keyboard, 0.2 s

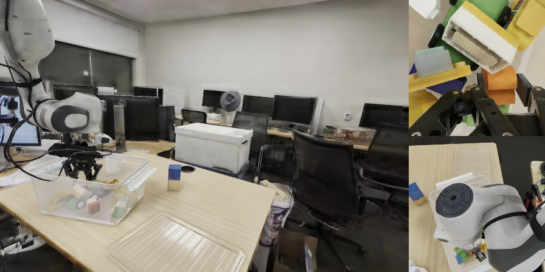R -437 391 682, -11 99 -2, -99 -11 -6, 41. Camera 433, 2 24 97, 100 -7 0

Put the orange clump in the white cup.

> f2 x3
